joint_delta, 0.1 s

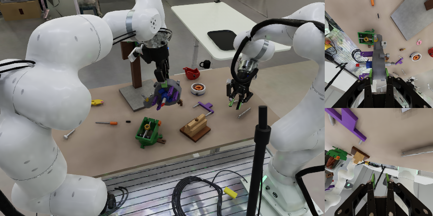R joints -7 0 -2 -134 26 89 -3, 318 -335 100, -57 53 -63, -38 -85 -37, 37. L joints -24 -6 -20 -107 -14 103 -101, 356 -1 277, -12 -17 -98, 88 -48 -2, 41. Camera -397 231 834, 72 -21 -66, -28 -96 0

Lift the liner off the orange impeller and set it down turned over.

R500500500500500500500501 L495475500464495547584460
